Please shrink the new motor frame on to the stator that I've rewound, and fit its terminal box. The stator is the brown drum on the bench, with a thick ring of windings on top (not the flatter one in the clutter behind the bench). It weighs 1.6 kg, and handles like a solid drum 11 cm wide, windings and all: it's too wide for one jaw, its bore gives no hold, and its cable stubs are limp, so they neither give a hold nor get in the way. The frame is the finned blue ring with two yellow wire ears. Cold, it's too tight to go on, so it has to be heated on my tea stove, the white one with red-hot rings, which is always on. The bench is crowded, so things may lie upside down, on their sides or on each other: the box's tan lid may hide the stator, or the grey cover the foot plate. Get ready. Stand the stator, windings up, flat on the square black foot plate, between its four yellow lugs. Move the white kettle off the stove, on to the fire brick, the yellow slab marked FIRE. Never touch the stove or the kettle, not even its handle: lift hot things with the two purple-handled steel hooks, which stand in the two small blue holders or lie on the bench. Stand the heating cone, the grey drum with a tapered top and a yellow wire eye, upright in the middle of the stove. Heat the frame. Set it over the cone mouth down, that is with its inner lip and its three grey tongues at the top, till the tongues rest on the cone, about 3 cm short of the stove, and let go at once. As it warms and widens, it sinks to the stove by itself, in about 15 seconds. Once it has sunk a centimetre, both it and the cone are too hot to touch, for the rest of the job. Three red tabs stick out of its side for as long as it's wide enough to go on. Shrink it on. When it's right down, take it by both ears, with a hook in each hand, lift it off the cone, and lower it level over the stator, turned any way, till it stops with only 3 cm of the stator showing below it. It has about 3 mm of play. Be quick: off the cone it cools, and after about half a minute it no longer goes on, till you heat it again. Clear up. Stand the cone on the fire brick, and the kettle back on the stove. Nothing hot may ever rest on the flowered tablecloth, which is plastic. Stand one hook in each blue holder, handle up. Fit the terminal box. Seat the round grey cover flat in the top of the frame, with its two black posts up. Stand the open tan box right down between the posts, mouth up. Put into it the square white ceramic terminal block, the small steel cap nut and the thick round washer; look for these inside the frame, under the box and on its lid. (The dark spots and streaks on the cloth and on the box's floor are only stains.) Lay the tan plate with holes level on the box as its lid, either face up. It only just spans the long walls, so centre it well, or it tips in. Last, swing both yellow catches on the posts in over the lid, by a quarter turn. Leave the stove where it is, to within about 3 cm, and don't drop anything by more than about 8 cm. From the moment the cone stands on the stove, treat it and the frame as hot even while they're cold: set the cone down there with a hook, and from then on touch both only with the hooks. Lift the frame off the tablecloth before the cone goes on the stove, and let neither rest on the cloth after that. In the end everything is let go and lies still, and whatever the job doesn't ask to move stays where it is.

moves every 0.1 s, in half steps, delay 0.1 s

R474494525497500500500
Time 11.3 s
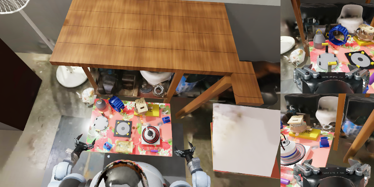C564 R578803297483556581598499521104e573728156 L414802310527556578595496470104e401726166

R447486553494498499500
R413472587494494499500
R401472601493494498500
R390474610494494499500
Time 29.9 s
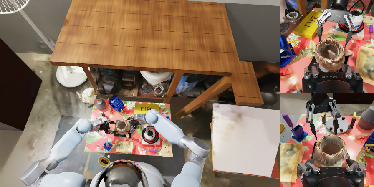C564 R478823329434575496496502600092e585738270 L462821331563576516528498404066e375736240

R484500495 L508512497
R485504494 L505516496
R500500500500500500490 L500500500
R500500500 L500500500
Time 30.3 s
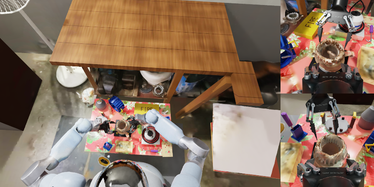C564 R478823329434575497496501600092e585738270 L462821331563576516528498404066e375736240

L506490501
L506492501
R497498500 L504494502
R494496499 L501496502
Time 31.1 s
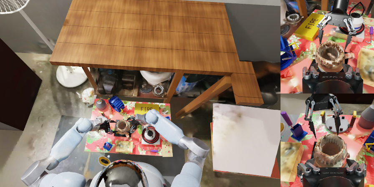C564 R477823329434575497496501600096e585738270 L463819332564575517528498404083e375736240

R507506502 L492512493497500502511
R510508503 L492510493
R510508503 L496508495
R507504502 L498504497
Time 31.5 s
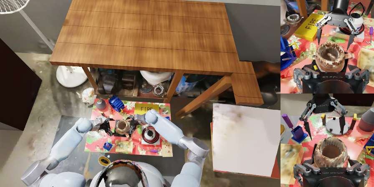C564 R476823329433574497496501600103e585738270 L463820332564575517528498404103e375736240

R507504502 L499504498
R504502502
hold
hold
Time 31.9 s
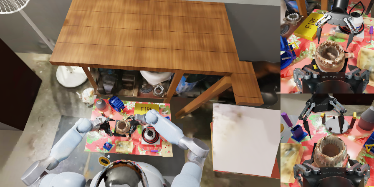C564 R477823329434575497497501600103e585738269 L463820331563576517528498404103e374736240

hold
R518488501 L482484496
R537476502 L467468493
R554454488499500498500 L459464512491474492500
R558434473499500496500 L466468528481448479500
R553420441500500493460 L474484538475436474460
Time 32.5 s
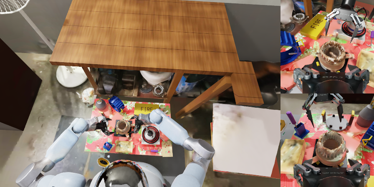C564 R487818328435576497498502600103e593734266 L456815333565573521539491409103e372734236

R542412414500500490460 L483492543474432470460
R548426395500500487460 L488494547473432465460
R560444391502500486460 L483496546472434461468
R579472393501500484463 L482494549473436458480
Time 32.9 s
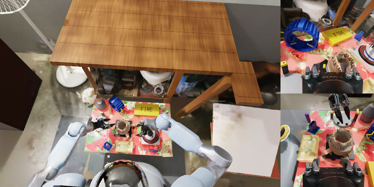C564 R500805312443582498500502600057e608725256 L453813341566564539571463440058e380742226

R585486397501500484475 L479498549473436458490e556540464
R593510408499502483490 L481496550473438452500e553534474
R598524414498502484500 L480498546473442452500
R595556430498502484500 L483500546473444448500
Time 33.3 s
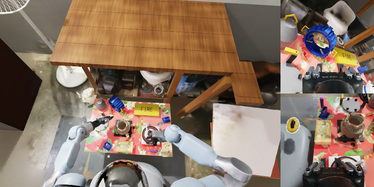C564 R519804295453588500503501600026e620714241 L450812350564552557570431484043e392751219

R587582443497502487500e517482449 L482496549474446444500e573536489
R577602453497502490500e503504465 L478496550478448441500e557526499
R578612467497504490500 L478496550479450443500
R545592480497502492500 L482498549480454437500
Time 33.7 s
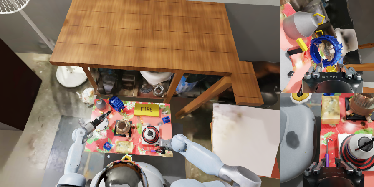C564 R536820285461592501504500600026e624710232 L448812358559538572535408520043e407759217

R513568485 L482494552482456433500e558520516
R494532495 L476496551482458433500e539512521
R498514494 L481502547482462433500
R498502497 L497504545489474453500
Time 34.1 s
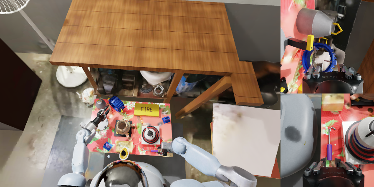C564 R540831283464593500505502600026e623713231 L446810368549522584481408535043e419763220

R495500496 L504508548493486475500e501502537
R495500496 L502502532497494490500e480498526
R495500496 L500502510
R498500497
